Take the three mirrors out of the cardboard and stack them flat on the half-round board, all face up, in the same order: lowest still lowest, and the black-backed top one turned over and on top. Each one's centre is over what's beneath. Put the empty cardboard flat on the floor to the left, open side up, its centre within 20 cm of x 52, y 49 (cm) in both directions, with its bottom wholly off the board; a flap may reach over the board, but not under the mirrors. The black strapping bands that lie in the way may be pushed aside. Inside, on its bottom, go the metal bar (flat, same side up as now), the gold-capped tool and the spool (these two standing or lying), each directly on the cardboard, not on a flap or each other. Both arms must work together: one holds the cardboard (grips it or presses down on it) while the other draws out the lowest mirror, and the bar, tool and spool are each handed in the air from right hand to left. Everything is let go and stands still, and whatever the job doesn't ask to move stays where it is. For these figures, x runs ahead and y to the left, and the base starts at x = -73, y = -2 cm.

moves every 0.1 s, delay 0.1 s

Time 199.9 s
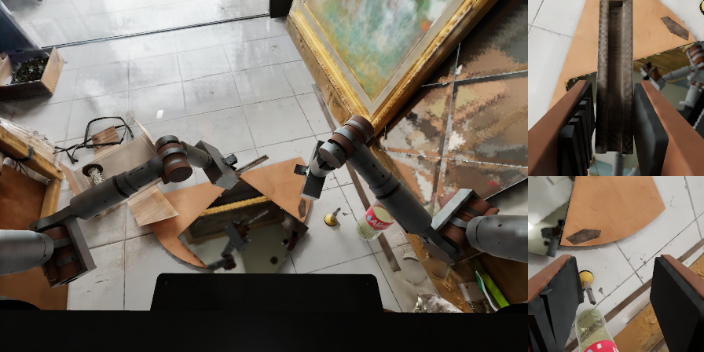C558 R541670350502592540539463584037e599635285 L476681363541586531560500420020e387634294 E500558

R528517481505535513500 L437511512500468500490
R528517482506535513500 L437511512500467501490
R528516482506535513500 L438510512499467500490e493508478
R528516481506535513505 L439514512500470500490e491505483
R527517481506535514505 L440517511500473501490
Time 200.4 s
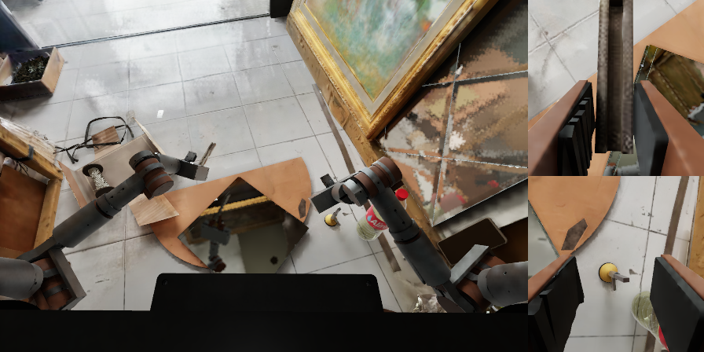C558 R556678341509587548591473532039e603645260 L442687371515586548596499471020e381641278 E500558

R524520483505531513500 L441523509500476500490
R521523487505529511500 L442527509500478500490
R515529492503524508500 L443529508499479500490
R510535497502518507500 L443529509499480500490
R506534501502514505500e499500492 L443529509500481501490
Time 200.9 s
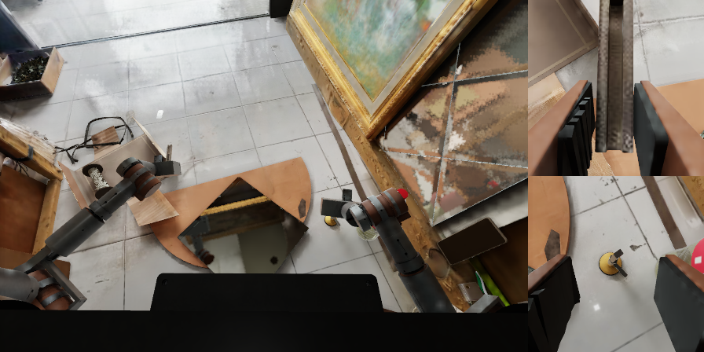C558 R567690336518585550597493477041e600646240 L410700377493586550599500515020e379642272 E500558

R503533502501511504500e499500499 L443529509500480501490
R502524503501507503500 L444529509500480500490
R502515502501505501500 L443528509500480500490e495494514
R501507501 L447528509500482500490e496492519
L450528509500483501490
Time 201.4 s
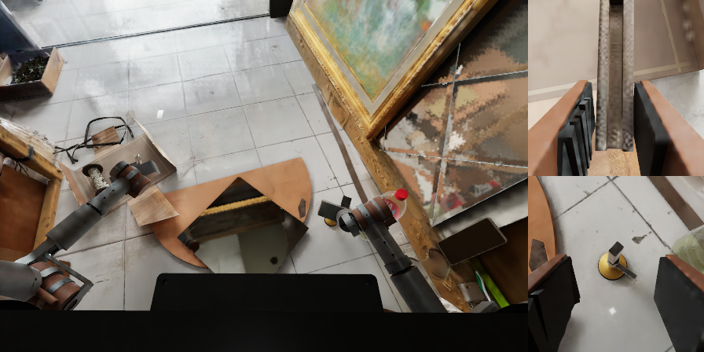C558 R569703337521585549592500461041e598646238 L380717381475587543586499551020e379641276 E500558

L462527508500487500490
Re507501504 L474527509500492500490
Re507501504 L484525508500496500490
L492522507
L495515504
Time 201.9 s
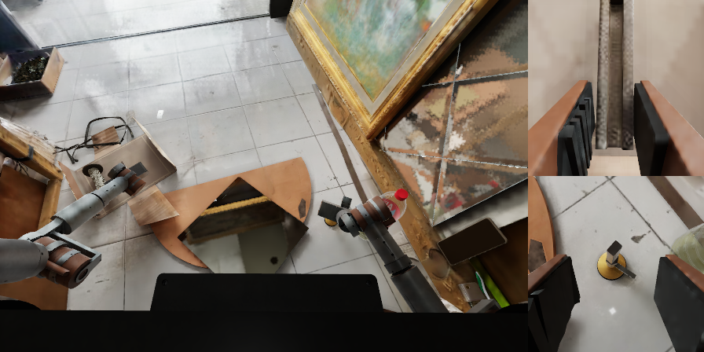C558 R569703337521584549592500461041e599646239 L363732386468587538576499565020e381636287 E500558

L497509503
L499504502
hold
hold
hold
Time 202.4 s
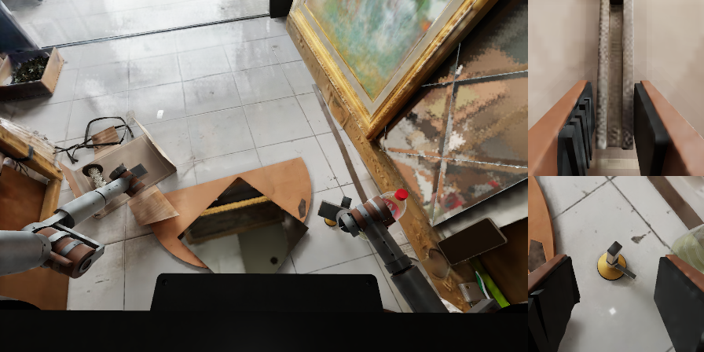C558 R569703337521584549592500461041e599646239 L362736387467587538576500566020e382634291 E500558

hold
L499501500
L500502500
L500502501
L500503500
L500503500
L500503500
L499502500
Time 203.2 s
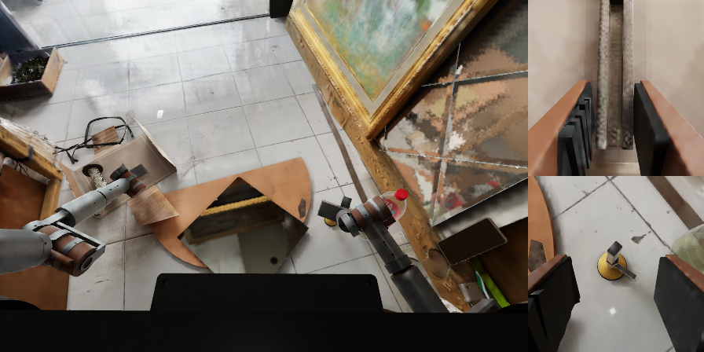C558 R569703337521584549592500461041e599646239 L362737387467586538576499566020e383634292 E500558

L500502499
L500502499
L500503500
L500503500
L499502500
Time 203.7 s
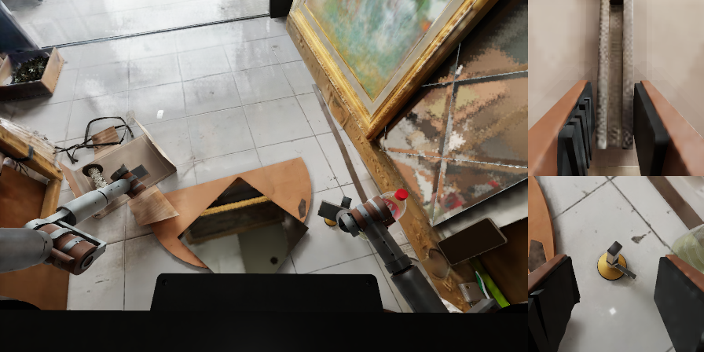C558 R569703337521584549592500461041e599646239 L362738387467586538576499566020e383633293 E500558

L499502500
L500503500
L500503499
L500500500
hold
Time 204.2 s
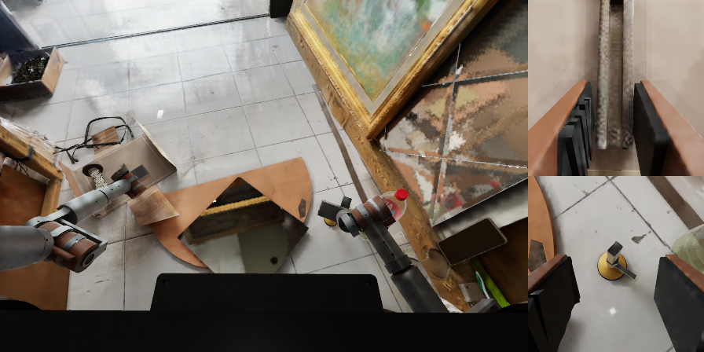C558 R569703337521584549592500461041e599646239 L362739387467586538576499565020e384633294 E500558

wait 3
R501505503498502501500
R501509506497504502500
R502515510496506503500 L500501500500500500514
R504520513494507503500
R504519512496505502495 L500499499500500500508
